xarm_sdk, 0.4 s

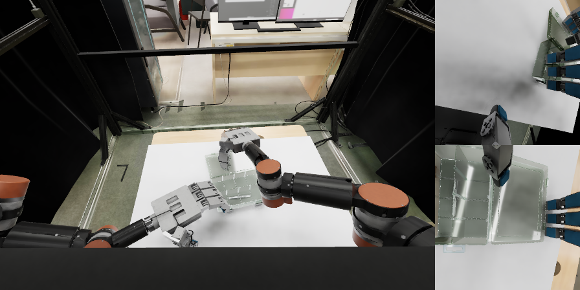R 587 -48 47, -31 -3 -95, -90 32 29, 105, tips -102 -46 146, -141 -171 142, -113 -188 139, -83 -203 137. L 317 59 53, -3 -8 -100, 89 -46 1, 116, tips -103 43 145, -140 179 140, -112 197 138, -80 209 137. Base. Head 0 50. Camera 129 -1 701, 64 1 -77, 0 -100 -1
right.set_servo_cartesian([586.8, -48.2, 46.6, 163.1, -7.3, -107.5])
right.set_gripper_position(631)
right.move_thumb(-101.6, -45.8, 146.0)
right.move_index(-141.2, -170.6, 141.9)
right.move_middle(-112.9, -188.1, 139.3)
right.move_ring(-83.3, -203.2, 137.4)
left.set_servo_cartesian([316.5, 58.9, 53.4, 179.7, 4.8, 62.6])
left.set_gripper_position(680)
left.move_thumb(-103.1, 43.2, 145.4)
left.move_index(-140.1, 179.2, 139.9)
left.move_middle(-111.6, 196.7, 138.2)
left.move_ring(-80.2, 209.0, 137.0)
base.move(0.0, 0.0, 0.0)
head.move(0.0, 50.1)

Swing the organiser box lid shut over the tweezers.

right.set_servo_cartesian([583.8, -50.7, 57.8, 163.2, -7.5, -107.6])
right.set_gripper_position(630)
right.move_thumb(-101.4, -46.2, 145.9)
right.move_index(-142.1, -171.8, 141.6)
right.move_middle(-113.6, -189.1, 139.0)
right.move_ring(-83.8, -204.1, 137.2)
left.set_servo_cartesian([316.3, 58.6, 53.6, 179.7, 4.8, 62.6])
left.set_gripper_position(683)
left.move_thumb(-103.4, 43.4, 145.3)
left.move_index(-140.0, 179.0, 139.9)
left.move_middle(-111.3, 196.3, 138.3)
left.move_ring(-80.1, 208.8, 137.0)
head.move(0.0, 49.9)
